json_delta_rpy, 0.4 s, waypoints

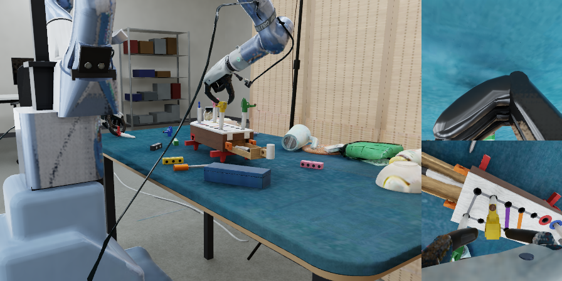R 409 -50 181, 21 12 -97, -34 94 4, 34, tips -7 94 119, -23 119 144, -25 79 89, -39 79 74, -58 82 68. L 282 558 7, 24 -52 -82, 90 43 0, 19, tips 2 98 118, 24 114 143, 24 77 86, 39 75 74, 56 75 66. Camera -234 -966 266, 54 82 -18, 84 -55 0

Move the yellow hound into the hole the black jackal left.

{"right": {"position": {"x": -1.4, "y": -0.2, "z": -9.1}, "rotation": {"roll": 0.5, "pitch": 0.1, "yaw": 0.5}, "grip": 0.00, "thumb": {"thumb_x": 1.5, "thumb_y": 3.9, "thumb_z": -6.3}, "index": {"index_x": 0.4, "index_y": -7.6, "index_z": -2.3}}, "left": {"position": {"x": 0.1, "y": -0.2, "z": 0.1}, "rotation": {"roll": 0.1, "pitch": 0.0, "yaw": 0.0}, "grip": 0.00, "index": {"index_x": 0.0, "index_y": -0.1, "index_z": 0.0}, "middle": {"middle_x": 0.0, "middle_y": 0.0, "middle_z": -0.1}}}
